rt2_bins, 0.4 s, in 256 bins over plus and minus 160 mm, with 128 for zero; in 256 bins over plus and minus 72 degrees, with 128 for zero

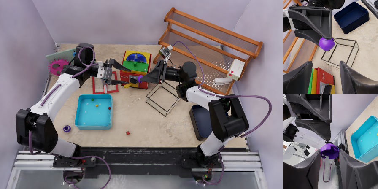R 302 -14 286, 11 99 11, 53 4 -85, 32. L 299 53 302, -11 -99 -11, -87 15 -47, 49. Camera -155 3 963, 48 -2 -88, 0 -100 2

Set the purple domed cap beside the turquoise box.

0 129 128 128 128 128 128 255 128 128 128 128 128 128 118
